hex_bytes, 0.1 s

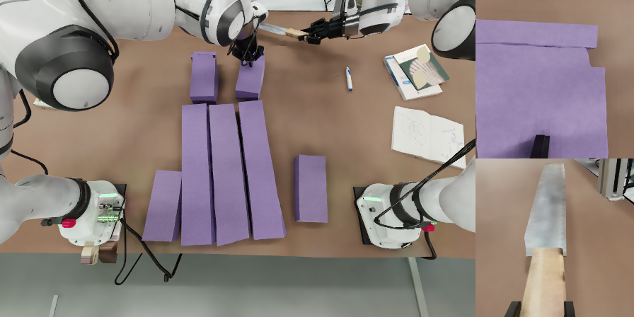R 309 635 785, -84 47 28, 32 -1 95, 35. L 64 622 606, 26 96 12, 95 -24 -19, 0. Camera 695, 1 96 28, 100 -1 0

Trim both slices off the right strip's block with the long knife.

800800800800800800FF3800800800800800800FF9
